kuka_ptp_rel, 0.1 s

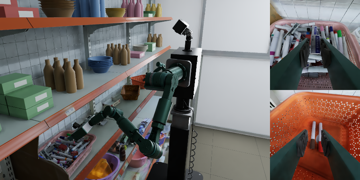R joints 109 -66 -38 -88 -157 -76 154, 508 -747 82, 75 -12 -65, -19 -98 -3, 28. L joints 97 48 -91 -115 -11 63 -43, 464 628 143, 76 10 -64, 13 -99 0, 21. Camera -225 1396 779, 35 -87 -34, -93 -37 0

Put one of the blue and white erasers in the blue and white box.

R: PTP_REL {A1 -0.56, A2 0.09, A3 0.61, A4 -0.91, A5 1.13, A6 -0.56, A7 -0.29}
R: GRIP(28.1)
L: PTP_REL {A1 -0.37, A2 -0.29, A3 1.36, A4 -0.25, A5 0.56, A6 0.26, A7 -1.30}
L: GRIP(0.0)
